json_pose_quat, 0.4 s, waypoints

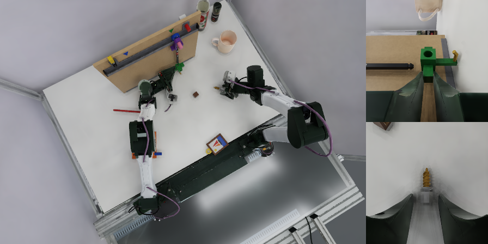R 312 -271 19, 59 57 -57, 69 -72 0, 38. L 516 -95 47, 0 -100 0, 0 0 -100, 14. Camera 166 55 958, 10 -6 -99, -49 -87 1
{"right": {"position": [0.312, -0.271, 0.019], "rotation": [0.173, -0.824, -0.330, -0.428], "gripper": 0.038}, "left": {"position": [0.516, -0.095, 0.047], "rotation": [0.002, 0.000, -0.709, 0.705], "gripper": 0.014}}

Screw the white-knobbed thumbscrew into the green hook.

{"right": {"position": [0.312, -0.272, 0.020], "rotation": [0.173, -0.826, -0.328, -0.424], "gripper": 0.000}, "left": {"gripper": 0.000}}
